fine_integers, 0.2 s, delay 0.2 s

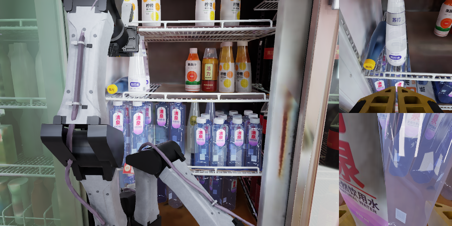R 373 170 100, 97 10 -22, 15 -97 21, 60. L 206 151 668, 94 4 -34, 4 -100 0, 0. Camera -432 -16 651, 97 7 -22, 8 -100 0
37279,17025,9977,23648,3793,19212,5993,20557,15146,66801,-25485,-475,-17972,0

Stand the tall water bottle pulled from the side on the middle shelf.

36154,15686,14244,22052,6218,18348,3019,20574,15157,66773,-25487,-477,-17971,0
